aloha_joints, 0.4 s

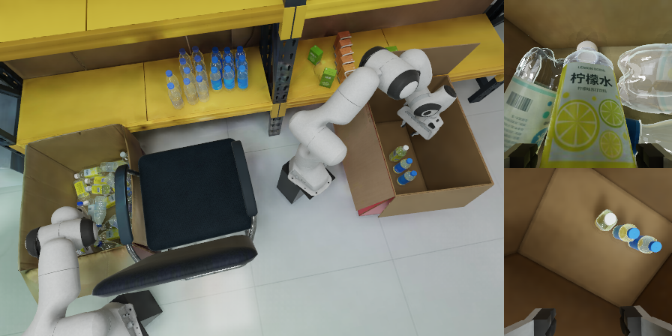R joints -87 41 -23 -110 15 135 17, -194 -1079 415, 0 21 -98, -100 0 0, 49. L joints -25 85 17 -94 -15 160 -31, 468 549 87, -21 31 -93, 91 -28 -30, 73. Camera -223 -28 1734, 26 -22 -94, -63 -77 0
[-0.438, 1.489, 0.304, -1.647, -0.268, 2.793, -0.549, 0.94, -1.510, 0.709, -0.394, -1.918, 0.270, 2.356, 0.299, 0.63]

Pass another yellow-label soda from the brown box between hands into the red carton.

[-0.439, 1.482, 0.303, -1.658, -0.269, 2.796, -0.548, 0.20, -1.514, 0.717, -0.392, -1.909, 0.272, 2.358, 0.299, 0.62]
